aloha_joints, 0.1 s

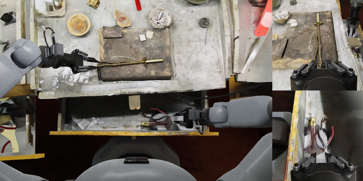R joints -157 -46 51 99 47 8 -3, 261 -179 -177, 3 50 -87, 100 -1 3, 24. L joints 152 27 -92 -92 -52 1 44, 456 154 55, 7 -71 -70, -100 -9 0, 22. Camera 167 1 1112, 17 0 -98, 0 -100 0
[2.655, 0.469, -1.613, -1.604, -0.911, 0.012, 0.763, 0.24, -2.737, -0.806, 0.883, 1.734, 0.813, 0.145, -0.047, 0.27]

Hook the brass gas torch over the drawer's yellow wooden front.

[2.651, 0.495, -1.582, -1.599, -0.928, 0.003, 0.732, 0.22, -2.756, -0.847, 0.883, 1.701, 0.842, 0.166, -0.038, 0.26]
